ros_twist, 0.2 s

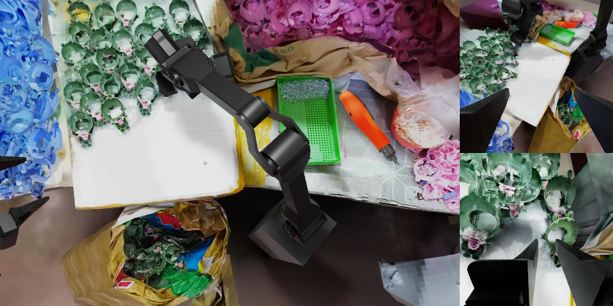R 416 -203 93, 48 -16 -86, 5 -98 21, 24. L 141 125 292, 36 -69 -63, -88 -47 1, 86. Camera -26 -215 905, 26 -4 -96, -15 -99 0

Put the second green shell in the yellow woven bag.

right_twist: {linear: {x: 0.010, y: -0.003, z: -0.021}, angular: {x: 0.01, y: -0.01, z: -0.05}}
right_gripper: {position: 0.024}
left_twist: {linear: {x: -0.004, y: 0.011, z: 0.001}, angular: {x: 0.00, y: 0.00, z: 0.00}}
left_gripper: {position: 0.086}
